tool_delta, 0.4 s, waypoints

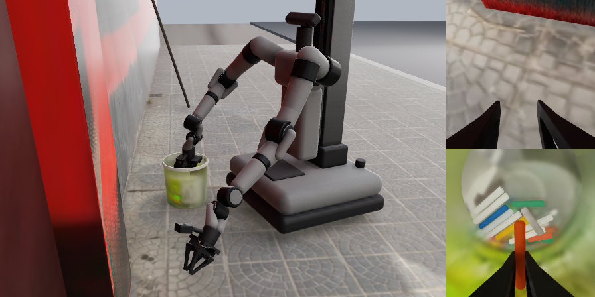R -148 776 1768, 2 100 1, -93 1 36, 9. L -98 768 1073, -51 71 -49, -48 24 84, 35. Base. Camera 876, 0 34 94, 100 0 0

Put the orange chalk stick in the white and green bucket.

R502499526500500499491 L500500500500500500499 B500500500
